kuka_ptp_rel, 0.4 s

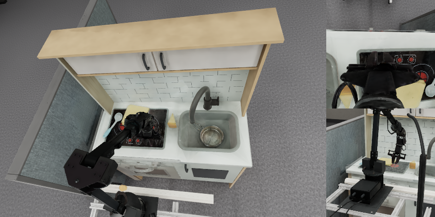R joints -10 9 32 9 61 -19, 245 -21 128, -19 15 -97, -4 99 16, 15. Camera 8 -250 828, 47 23 -85, 14 -97 -19

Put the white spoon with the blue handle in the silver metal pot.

PTP_REL {A1 9.18, A2 0.78, A3 -1.66, A4 1.81, A5 -2.00, A6 10.60}
GRIP(29.9)
